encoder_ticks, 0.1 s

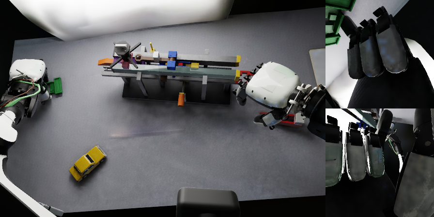R joints -24 -32 41 -58 15 -1, 345 -107 176, -46 60 -65, -74 -67 -9, 38, tips 48 104 70, 50 42 75, 23 76 8, 36 74 -7, 49 74 -22. L joints 80 -63 103 -33 -29 42, 442 533 14, 10 -33 -94, 96 30 0, 40, tips 26 -111 65, 26 -45 68, 13 -81 2, 28 -79 -10, 44 -78 -23. Camera 142 22 852, 28 12 -95, 7 -99 -11
1777,1686,2515,1386,2214,2033,38,48,104,70,50,42,75,23,76,8,36,74,-7,49,74,-22,2960,1337,3220,1676,1719,2530,40,26,-111,65,26,-45,68,13,-81,2,28,-79,-10,44,-78,-23

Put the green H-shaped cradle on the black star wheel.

1777,1686,2515,1386,2214,2033,35,48,105,70,50,42,76,23,76,8,36,74,-7,49,74,-22,2955,1407,3158,1679,1720,2533,0,26,-111,65,26,-45,68,13,-81,3,28,-79,-10,44,-78,-23
